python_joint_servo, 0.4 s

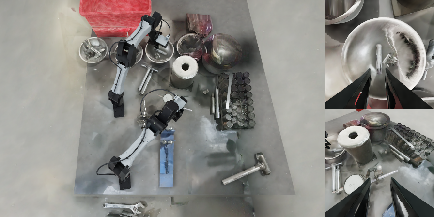R joints 42 103 98 -37 1 0, 379 108 254, 56 48 -68, 66 -75 0, 43. L joints 54 136 124 -75 17 87, 321 579 81, 26 -14 -96, -55 -83 -3, 32. Camera 262 -113 1280, 3 20 -98, 99 -13 0
right.servo_j([0.732, 1.795, 1.702, -0.648, 0.011, 0.006])
right.gripper.move(0.043)
left.servo_j([0.935, 2.373, 2.163, -1.316, 0.296, 1.514])
left.gripper.move(0.032)

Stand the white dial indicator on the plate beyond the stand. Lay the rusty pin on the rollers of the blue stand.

right.servo_j([0.731, 1.915, 1.711, -0.542, 0.006, 0.010])
right.gripper.move(0.035)
left.servo_j([0.897, 2.415, 2.032, -1.152, 0.314, 1.478])
left.gripper.move(0.027)
